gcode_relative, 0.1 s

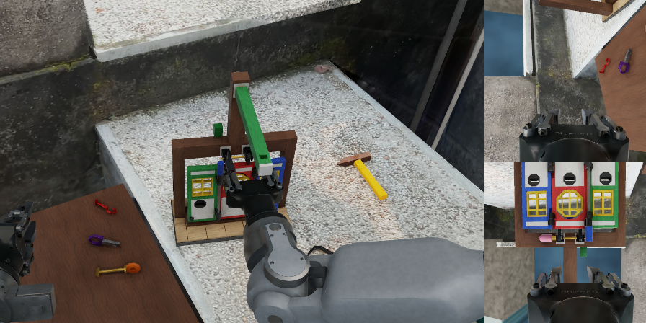R 654 -83 250, 99 13 -10, -13 99 0, 43. L 578 270 185, 94 0 -34, -34 0 -94, 36. Camera 2 3 869, 71 -10 -69, -7 -100 7

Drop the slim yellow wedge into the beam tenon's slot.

T1 G91 G1 X6.3 Y0.4 Z-2.4 A-0.3 B-0.1 C0.1 S44.2
